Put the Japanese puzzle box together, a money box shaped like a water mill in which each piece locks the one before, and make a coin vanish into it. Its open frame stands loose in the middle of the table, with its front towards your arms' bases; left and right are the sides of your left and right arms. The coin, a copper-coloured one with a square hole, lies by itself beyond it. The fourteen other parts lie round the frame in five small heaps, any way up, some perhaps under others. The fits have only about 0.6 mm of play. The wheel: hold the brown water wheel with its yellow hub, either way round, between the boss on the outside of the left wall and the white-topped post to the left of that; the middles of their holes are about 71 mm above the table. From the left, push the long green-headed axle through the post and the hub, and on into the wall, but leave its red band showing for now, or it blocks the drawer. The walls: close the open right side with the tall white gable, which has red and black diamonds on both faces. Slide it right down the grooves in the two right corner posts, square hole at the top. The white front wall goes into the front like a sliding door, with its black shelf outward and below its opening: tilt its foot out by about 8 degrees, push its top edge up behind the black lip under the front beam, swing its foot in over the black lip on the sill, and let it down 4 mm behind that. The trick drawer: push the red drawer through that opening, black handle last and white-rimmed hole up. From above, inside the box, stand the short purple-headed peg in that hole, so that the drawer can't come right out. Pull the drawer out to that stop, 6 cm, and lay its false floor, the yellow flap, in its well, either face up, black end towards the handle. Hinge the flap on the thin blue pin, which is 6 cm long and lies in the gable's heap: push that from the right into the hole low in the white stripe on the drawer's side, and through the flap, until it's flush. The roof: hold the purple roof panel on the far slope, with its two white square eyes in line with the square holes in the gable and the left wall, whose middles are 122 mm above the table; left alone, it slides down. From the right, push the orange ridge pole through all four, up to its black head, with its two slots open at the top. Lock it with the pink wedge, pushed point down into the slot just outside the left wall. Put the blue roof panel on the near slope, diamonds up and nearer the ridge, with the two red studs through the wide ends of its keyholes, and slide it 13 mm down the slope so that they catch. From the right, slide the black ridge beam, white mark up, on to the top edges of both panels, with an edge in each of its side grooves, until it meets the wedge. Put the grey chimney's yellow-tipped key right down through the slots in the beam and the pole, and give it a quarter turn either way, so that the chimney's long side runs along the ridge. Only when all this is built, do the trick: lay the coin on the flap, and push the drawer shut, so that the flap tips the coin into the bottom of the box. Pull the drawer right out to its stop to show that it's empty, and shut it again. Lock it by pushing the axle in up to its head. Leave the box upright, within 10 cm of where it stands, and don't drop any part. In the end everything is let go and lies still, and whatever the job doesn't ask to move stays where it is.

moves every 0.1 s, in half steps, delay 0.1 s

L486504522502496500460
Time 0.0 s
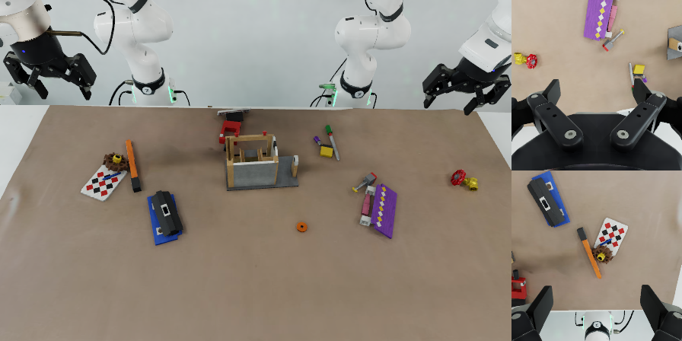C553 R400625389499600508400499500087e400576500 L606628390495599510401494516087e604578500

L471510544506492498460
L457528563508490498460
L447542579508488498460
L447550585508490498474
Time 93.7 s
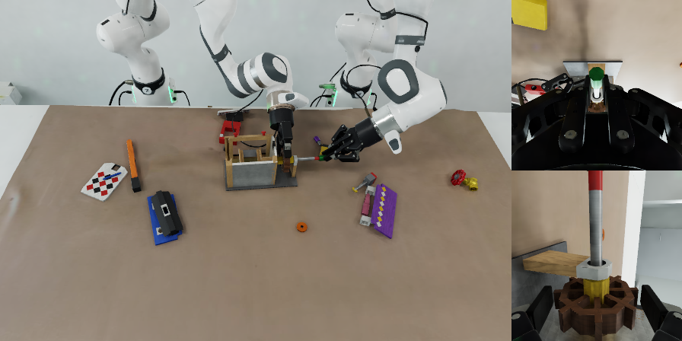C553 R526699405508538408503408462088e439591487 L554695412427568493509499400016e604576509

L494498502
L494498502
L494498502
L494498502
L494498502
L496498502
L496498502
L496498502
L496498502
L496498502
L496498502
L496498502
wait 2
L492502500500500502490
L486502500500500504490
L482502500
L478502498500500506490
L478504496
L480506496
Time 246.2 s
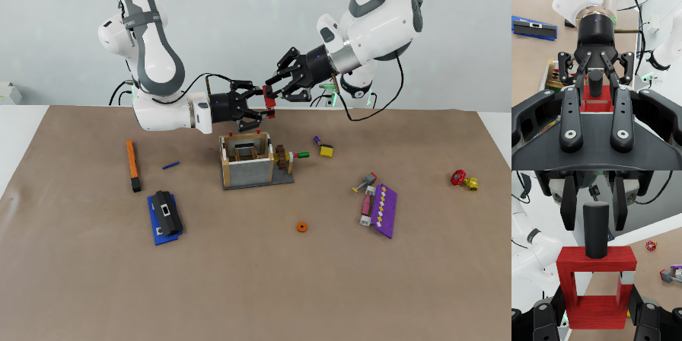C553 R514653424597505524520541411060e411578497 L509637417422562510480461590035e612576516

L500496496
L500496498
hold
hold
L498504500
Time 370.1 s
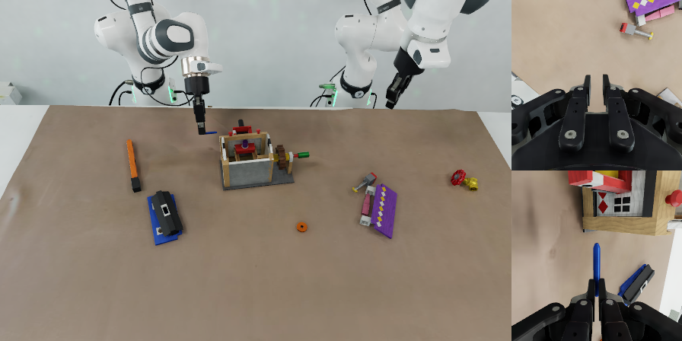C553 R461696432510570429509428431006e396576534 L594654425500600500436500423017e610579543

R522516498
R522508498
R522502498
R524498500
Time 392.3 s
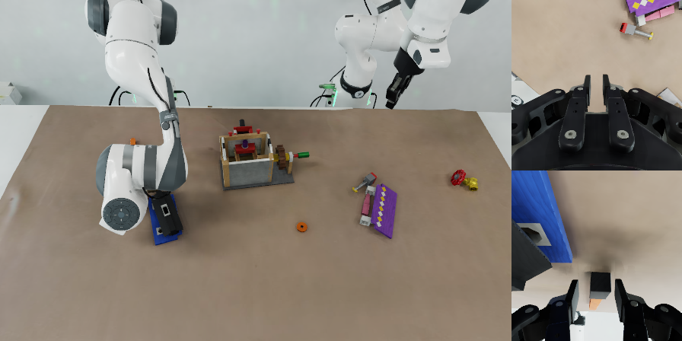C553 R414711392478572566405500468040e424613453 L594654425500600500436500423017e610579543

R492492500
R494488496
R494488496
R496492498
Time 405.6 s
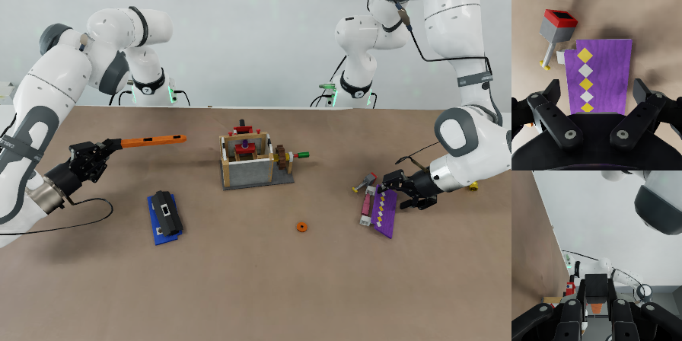C553 R406672400559500581501400500022e390635440 L599709382457589516583546469087e606591474

L492512502
L492512502
L492510500
L492508500
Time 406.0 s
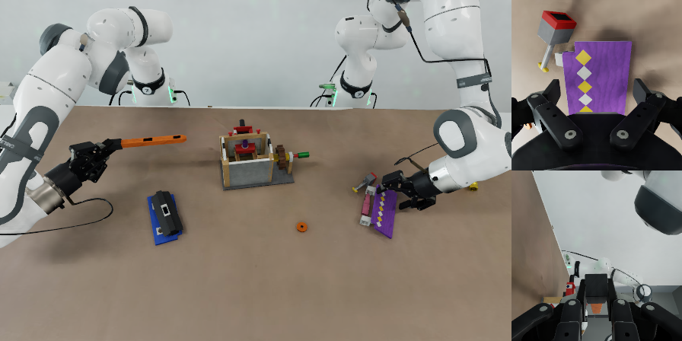C553 R406672400559500581500400499022e390635440 L599710382457589517583546469087e606591473

L492506500
L494504498
L494504498
L494504498
L494504498
L496504500
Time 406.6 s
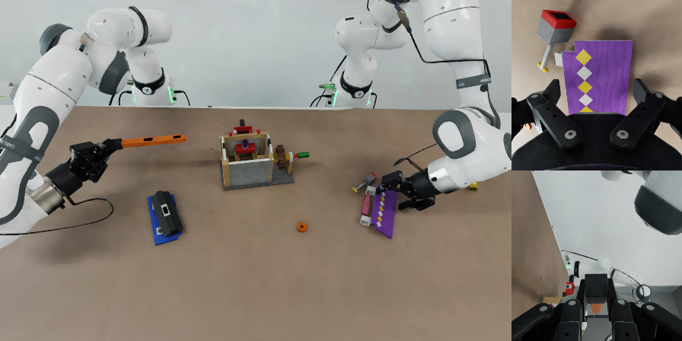C553 R406672400559500581500400499022e390635440 L599710382457589516583546468087e606591473

L498504502
L500502504
L500500506
L500500504
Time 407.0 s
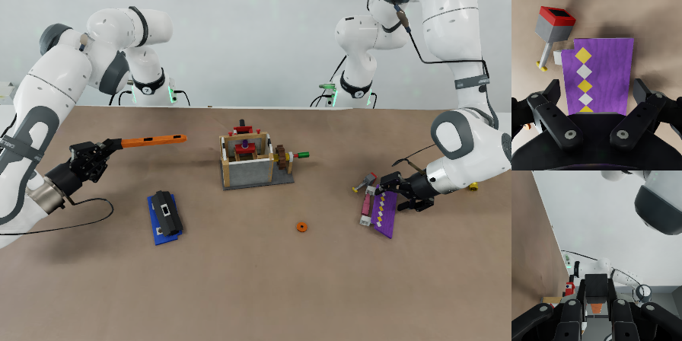C553 R406671400559500581500400500022e390634440 L598711382457589516583546468087e606591473

L500498504
L500496502
L500496502
L500496502
L500496502
L500496502
L500496502
L500496502
L500496502
L500496502
hold
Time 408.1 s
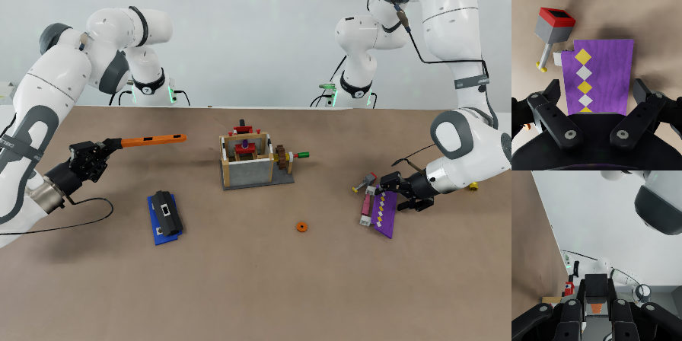C553 R406671400559500581500400500022e390634440 L598711382457589516583546469087e606591473

hold
L500500502500500498460
L500500500500500498460
L500502500500500498460
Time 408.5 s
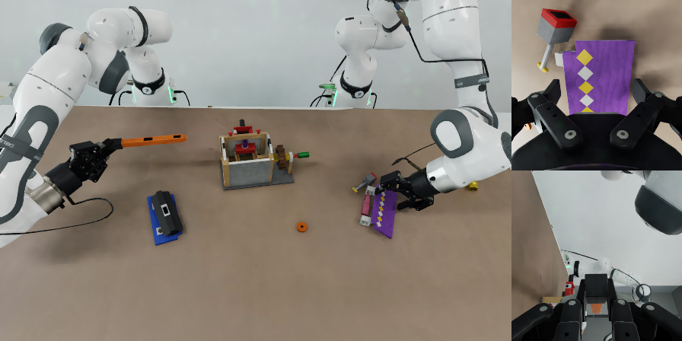C553 R406671400559500581500400500022e390634440 L598710382457589515583546469070e606591474

L500500502502500498460
L500504504502500498460
L500506504502500498460
L500506504502500498469
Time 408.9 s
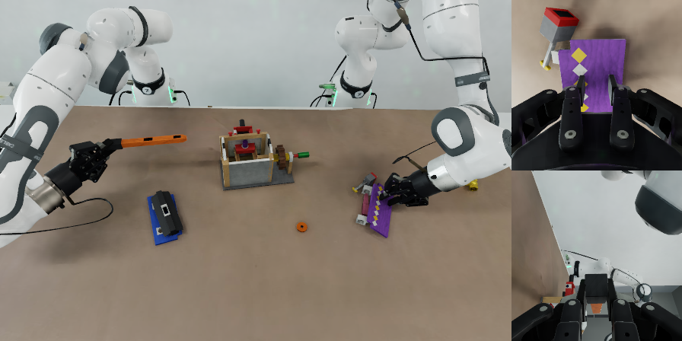C553 R406671400559500581500400500022e390634440 L598709382457589515583546468015e606590474

L500506504502500498485
L500504502502500498493
hold
hold
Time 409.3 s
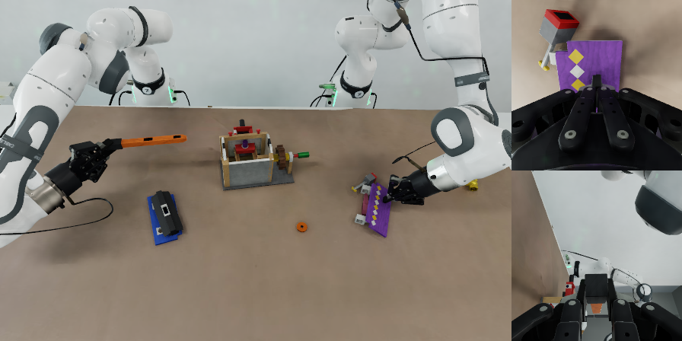C553 R406671400559500581500400500022e390634440 L598709382457589515583546469000e606590474

hold
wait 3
L502504500
L502504500
L504504500
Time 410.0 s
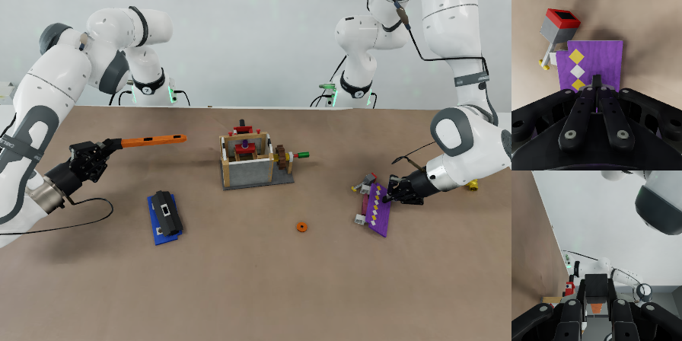C553 R406671400559500581500400500022e390634440 L598709382457589515584545469000e605590474

L504504500
L504504500
L504504500
L504504500
L504504500
L502504500
L500498502
L498492502
L498492502500500500540
L498492502500500500540
L498492502500500502540
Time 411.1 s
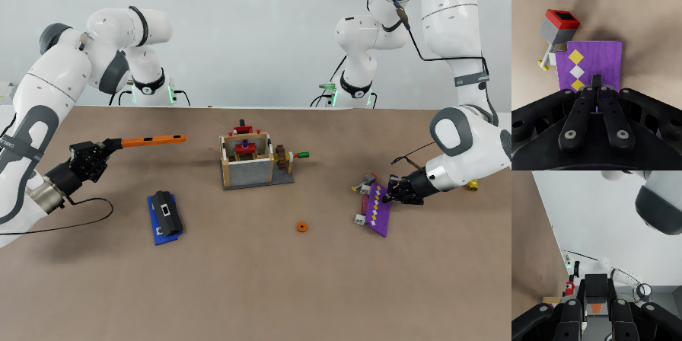C553 R406671400559500581500400500022e390634440 L598709382458589516584545469014e605590474

L498490500500500502540
L498490500500500502540
L498490500500500502540
L498490500500500502534
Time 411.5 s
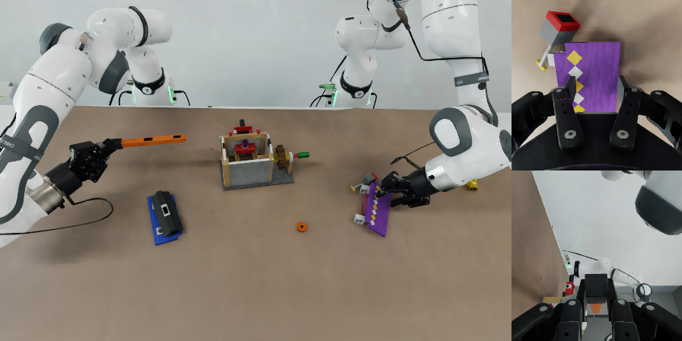C553 R406671400559500581500400500022e390634440 L598710383458589516584545469067e605590474

L498490500500500502520
L498490498500500502508
L500490498
L500492496
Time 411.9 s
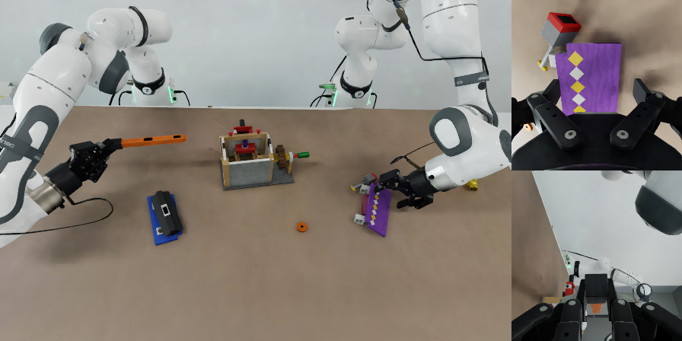C553 R406671400559500581500400500022e390634440 L598709383458589517584545469087e605590474

L500494496
L500496498
hold
hold
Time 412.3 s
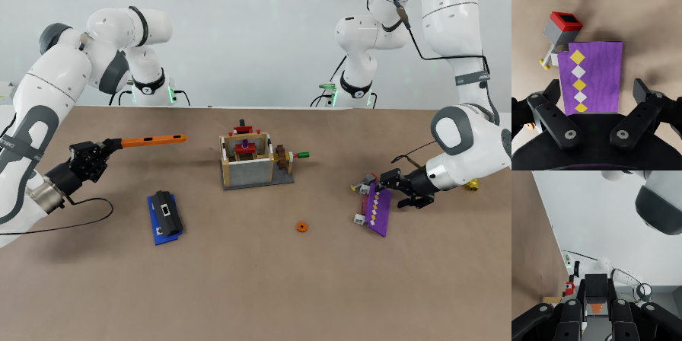C553 R406671400559500581500400500022e390634440 L598708383458589516583545468087e605590475

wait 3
L508480496
L518460492
L524440494496504500500
L526428498492508498500
L518428518486522494500
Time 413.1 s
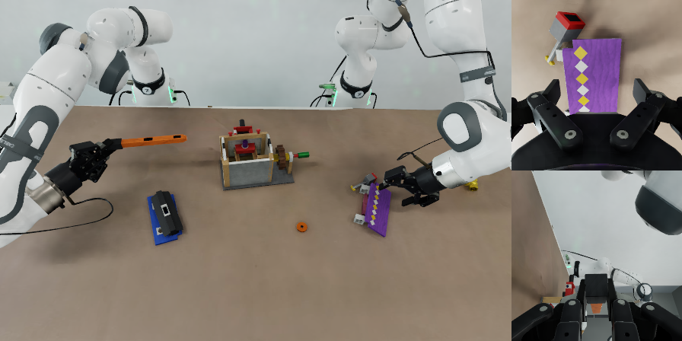C553 R406671400559500581500400500023e390634440 L600702381457589515583546468087e606588477

L511430536480536492500
L503432552476546490500
L495434566476550490500
L487432576476552488500
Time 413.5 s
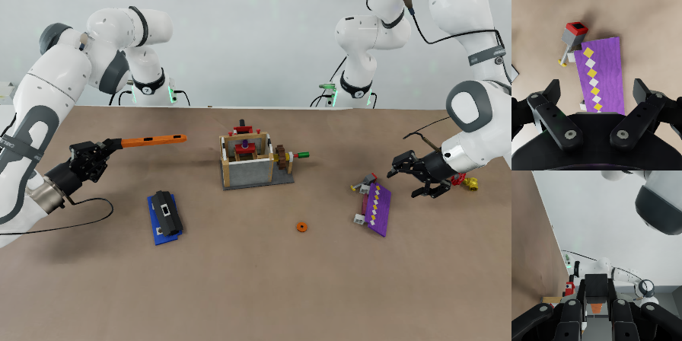C553 R406671400559500581500400500023e390634440 L602690384463592513577539449087e606584486

L485430580476552488500
L485428582476552488500
L485426584476554488500
L487428584478554486500
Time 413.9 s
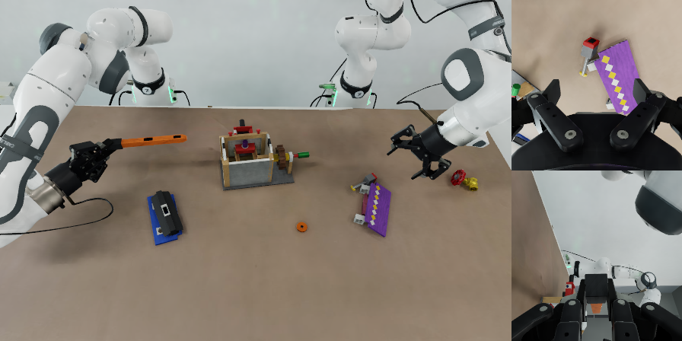C553 R406671400559500581500400500023e390634440 L600678394470595511563528428087e605579500

L487430582478554486500
L487434582478554484500
L489438580480554484500
L489442580482556484500
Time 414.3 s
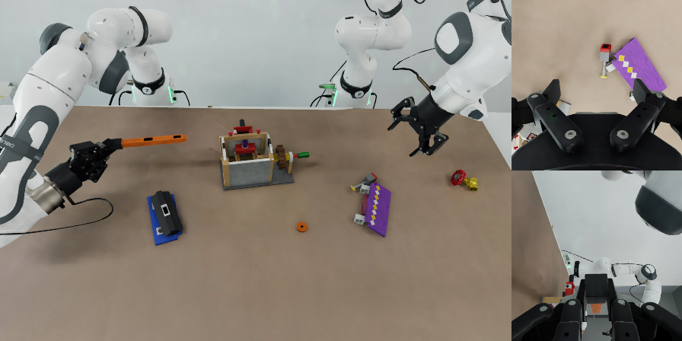C553 R406671400559500581500400500023e390634440 L598666404478597508544517412087e606576515

L489446578482556484500
L491454574482556484500
L491462570484556482500
L493474564486552482500
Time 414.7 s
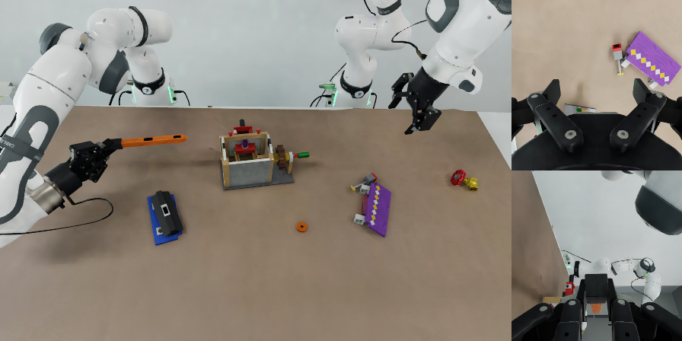C553 R406671400559500581500400500023e390634440 L596656413486599506520508402087e606576528

L493484554488546484500
L495492544490538486500
L499500534492530488500
L500504530494528488500
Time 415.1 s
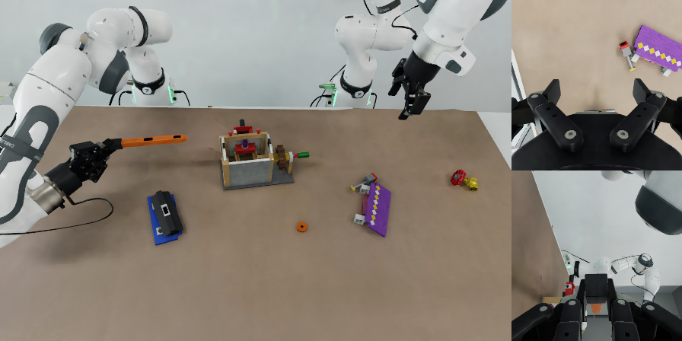C553 R406671400559500581500400500023e390634440 L595653420492600503502503400087e607577537

L500506526494526488500
L500506526494526488500
L500506526494528488500
L500504528492526490500
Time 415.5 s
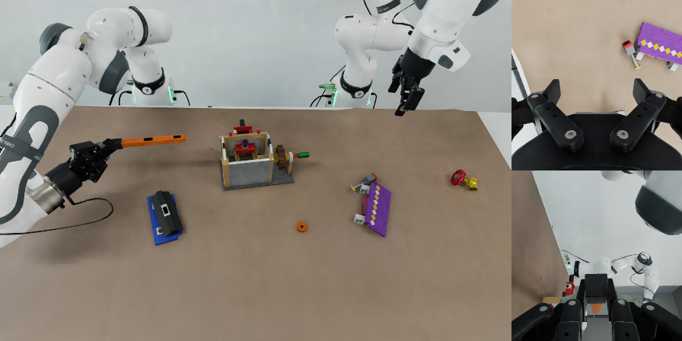C553 R406671400559500581500400500023e390634440 L594653422496600503492502400087e608578540

L500504522494520490500
L502504516494514492500
L502506510496510494500
L504506508496510494500
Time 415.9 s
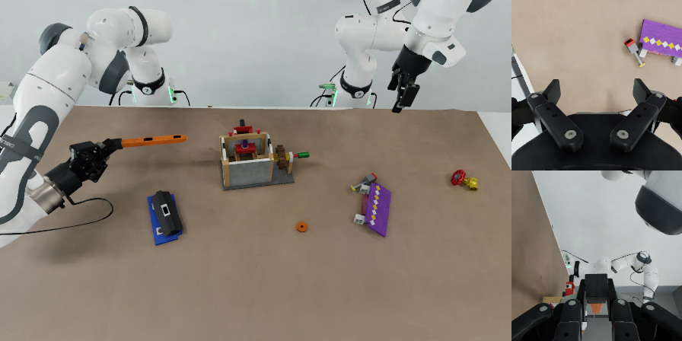C553 R406671400559500581500400500023e390634440 L594652424497600502487501401087e608578542

L504508506496508494500
L504506506496508494500
L500504504496506496500
L498502502496504496500
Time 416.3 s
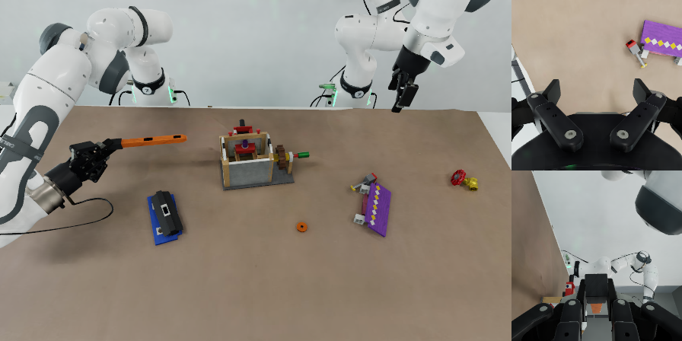C553 R406671400559500581500400500023e390634440 L594653425499600502484501401087e608579543

hold
hold
hold
hold
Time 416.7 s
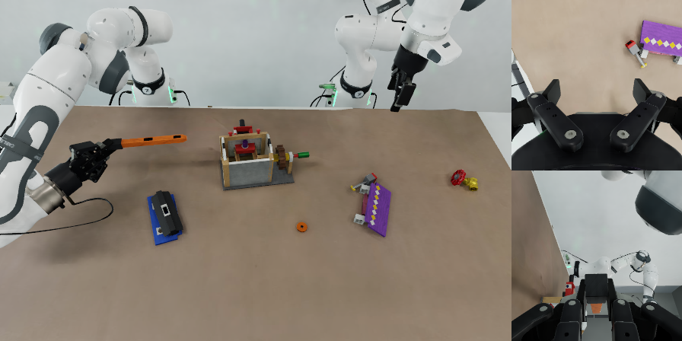C553 R406671400559500581500400500023e390634440 L594653426500600500483500401087e608579544

hold
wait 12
L502502486502484506500
L504504474504470510500
L507512460508458514500
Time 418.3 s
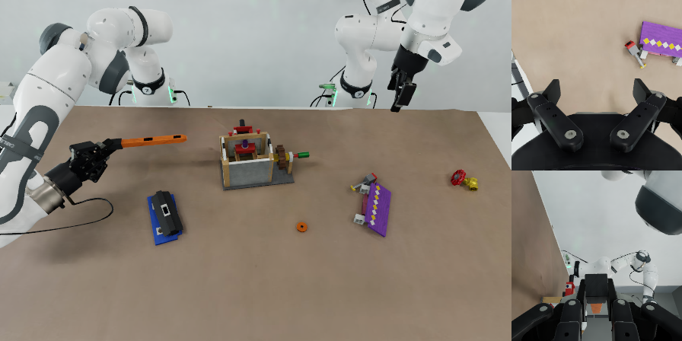C553 R406671400559500581500400500023e390634440 L595653425500600500488500401087e608579543

L505518450510452518500
L503528442512450520500
L501536436514450520500
L501546434514450520500
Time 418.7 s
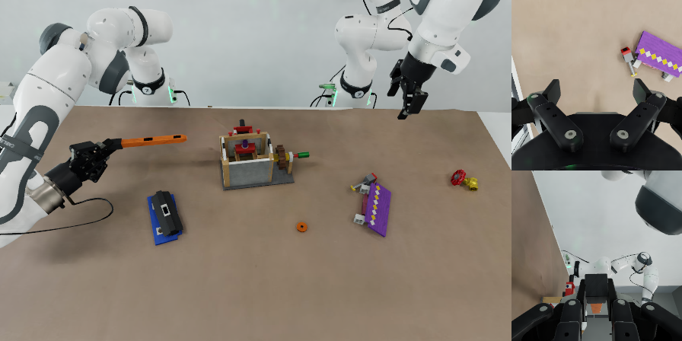C553 R406671400559500581500400500023e390634440 L596657419493600502512503401087e607577537

L501552434514450520500
L503558432516448518500
L503562432516448518500
L503566432518448518500
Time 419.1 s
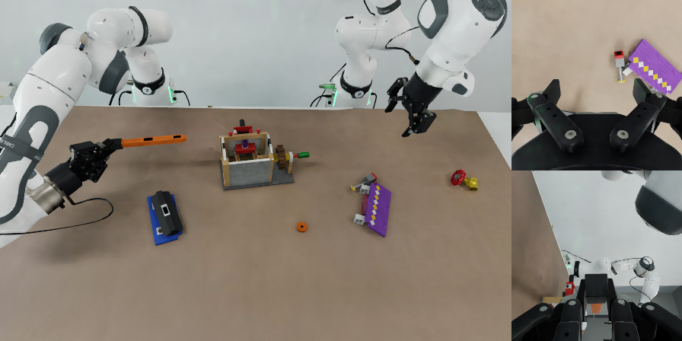C553 R406671400559500581500400500022e390634440 L597666412485599506536511407087e606576525

L503570430518450518500
L505574430520450518500
L505576428520450516500
L505576428520450516500
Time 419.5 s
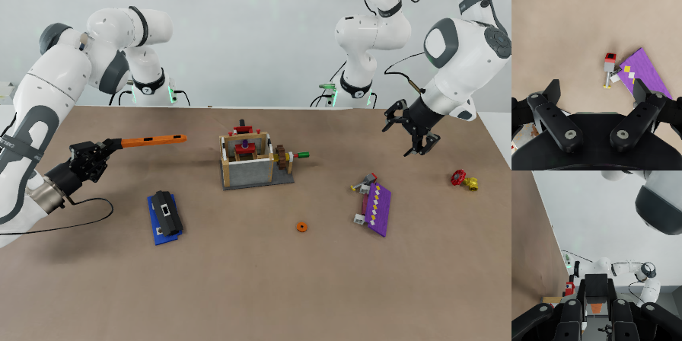C553 R406671400559500581500400500022e390634440 L598678404476597509557522420087e605576512

L505576428520450516500
L505574430522450514500
L507572430522450514500
L507568432524450514500
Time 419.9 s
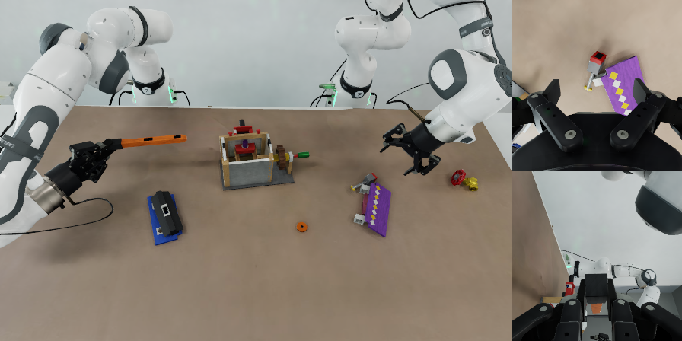C553 R406671400559500581500400500022e390634440 L599690397469594513573532439087e605579498

L505564434524452514500
L503544448516464512500
L499538456514470510500
L495532464512474510500
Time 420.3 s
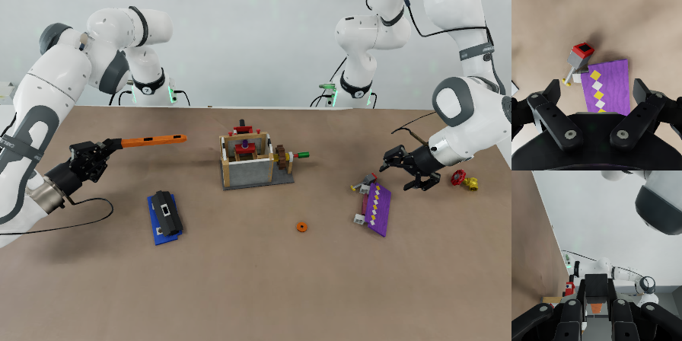C553 R406671400559500581500400500022e390634440 L600699390463592515582540458087e606583487

L493528468512476510500
L494520474508482510500
L492518480506488508500
L492516484504492508500
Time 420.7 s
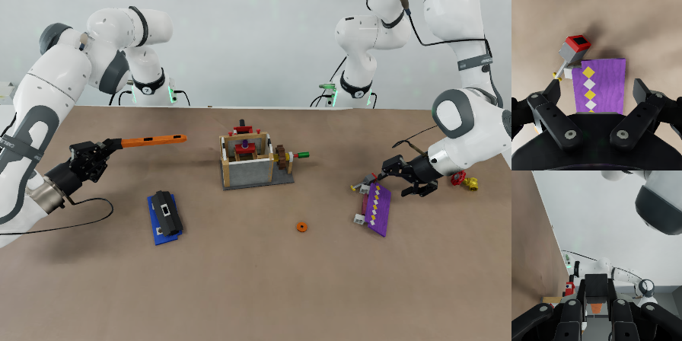C553 R406671400559500581500400500022e390634440 L600703389461591516584542466087e606585482

L488514486502494508500
L488514486500494508500
L486516486500496506500
L484518488500496506500
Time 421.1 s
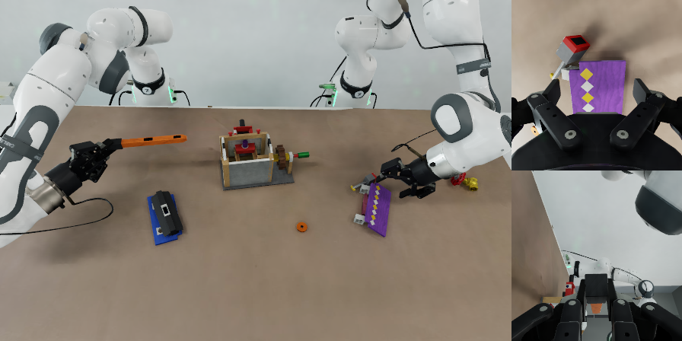C553 R406671400559500581500400500022e390634440 L599705389460590517584543468087e606586481

L484518488498496506500
L484514488498496506500
L486508488498496506500
L486504490498496506500
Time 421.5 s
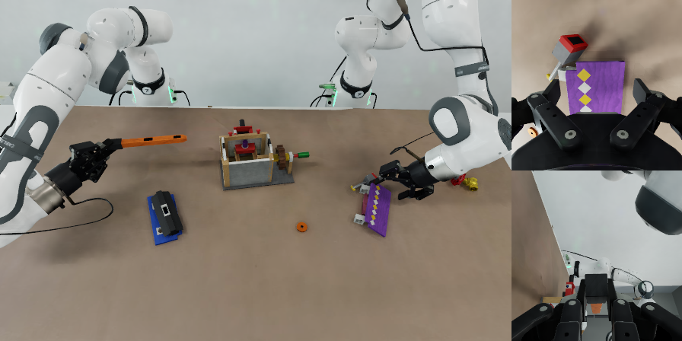C553 R406671400559500581500400500022e390634440 L599707389460590517584543468087e606587480

L486502490498496506500
L486502490498496506500
L490504492
L494504494
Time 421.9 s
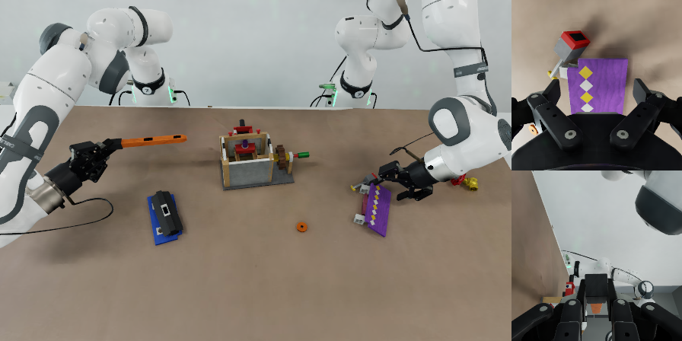C553 R406671400559500581500400500022e390634440 L598707388458589516584545470087e606587479

L498504496
hold
hold
hold
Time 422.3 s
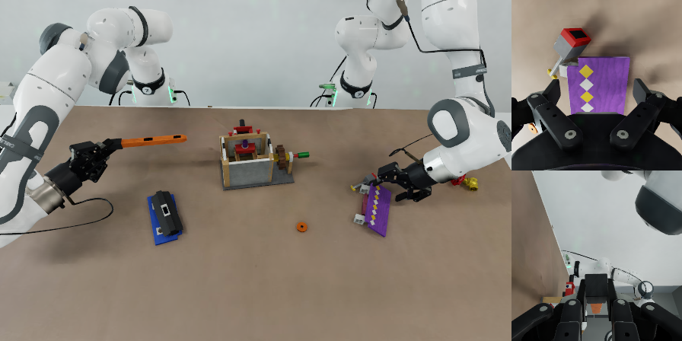C553 R406671400559500581500400500022e390634440 L597708387457589515584545470087e605587479

hold
L498502500
L496506500500502500500
L496506500
L498506500
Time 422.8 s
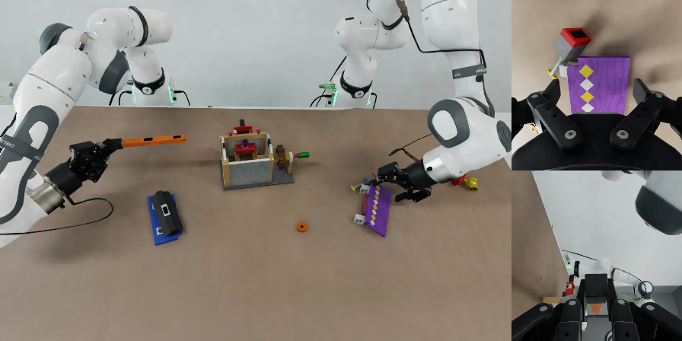C553 R406671400559500581500400500022e390634440 L597708387457589515583545469087e605587479

L498504500
hold
L498504500
L498506500
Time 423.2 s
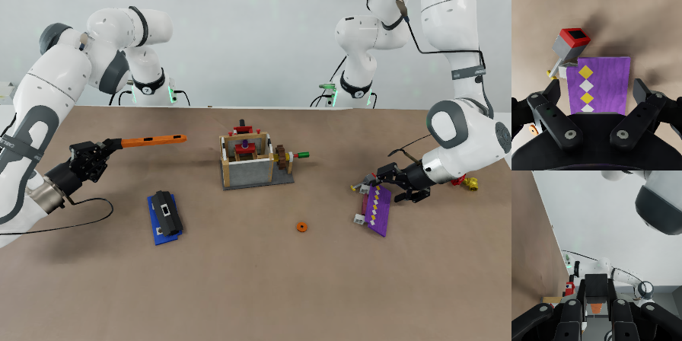C553 R406671400559500581500400500022e390634440 L597709387457589516583545469087e605588478

L496508502
L496508502
L494508502
L494508504
L496506504
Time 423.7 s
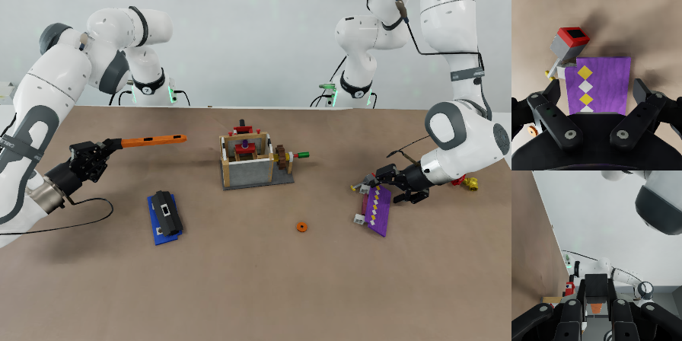C553 R406671400559500581500400500022e390634440 L596710387457589516583545469087e605588478

L498504504
L498502504
L498502504
L498502504
L500502504
L500502504
L500502504
L500500504
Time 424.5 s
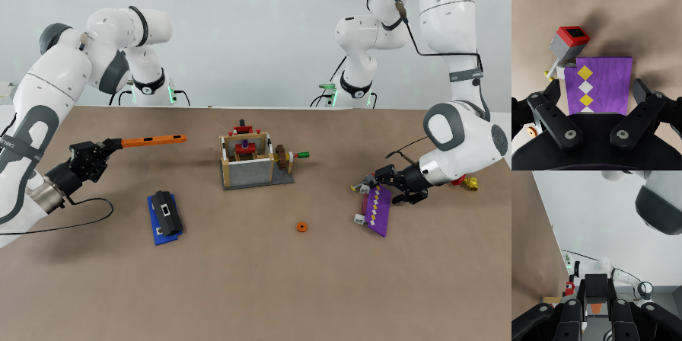C553 R406671400559500581500400500022e390634440 L596711387457589516583545469087e605588478

hold
hold
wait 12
L500498502500500500460
L500500502500500500460
